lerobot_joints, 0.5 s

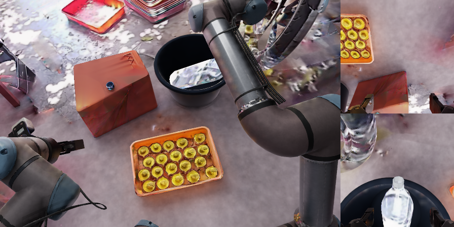R joints -84 -121 -48 -100 88 -53, 718 -315 350, 4 -2 -100, -86 50 -4, 88. L joints -44 -54 -110 -85 70 43, 378 313 417, 49 0 -87, 1 100 1, 87. Camera -6 0 1062, 55 -3 -84, -20 -98 -9
{"right_j1.pos": -83.5, "right_j2.pos": -120.5, "right_j3.pos": -47.5, "right_j4.pos": -100.4, "right_j5.pos": 88.3, "right_j6.pos": -53.1, "right_grip.pos": 100, "left_j1.pos": -44.4, "left_j2.pos": -54.0, "left_j3.pos": -110.4, "left_j4.pos": -84.6, "left_j5.pos": 70.0, "left_j6.pos": 43.1, "left_grip.pos": 99}

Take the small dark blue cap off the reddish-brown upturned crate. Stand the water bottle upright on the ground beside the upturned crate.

{"right_j1.pos": -87.8, "right_j2.pos": -124.7, "right_j3.pos": -47.9, "right_j4.pos": -97.6, "right_j5.pos": 90.2, "right_j6.pos": -57.5, "right_grip.pos": 100, "left_j1.pos": -44.4, "left_j2.pos": -54.0, "left_j3.pos": -110.4, "left_j4.pos": -84.6, "left_j5.pos": 70.0, "left_j6.pos": 43.1, "left_grip.pos": 99}
